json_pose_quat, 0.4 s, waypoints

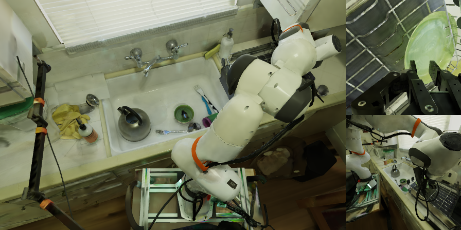R 525 -368 164, 29 36 -89, 22 88 43, 27. Camera -174 107 1075, 45 0 -89, 0 -100 0
{"arm": {"position": [0.525, -0.368, 0.164], "rotation": [0.119, 0.139, 0.961, 0.206], "gripper": 0.027}}

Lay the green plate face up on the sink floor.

{"arm": {"position": [0.523, -0.388, 0.147], "rotation": [0.105, 0.160, 0.959, 0.211]}}
